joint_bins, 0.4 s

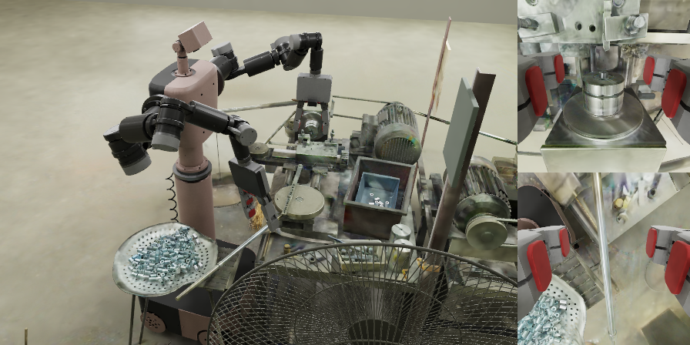R joints 23 74 132 79 -60 46 -17, 394 -213 189, 21 9 -97, 87 -47 14, 106. L joints -22 66 147 70 82 136 26, 409 379 261, -1 1 -100, -99 -13 0, 106. Camera 851 -1469 1318, -29 77 -56, 94 35 0

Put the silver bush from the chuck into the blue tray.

128 128 128 128 128 128 128 255 133 125 127 133 129 126 127 254
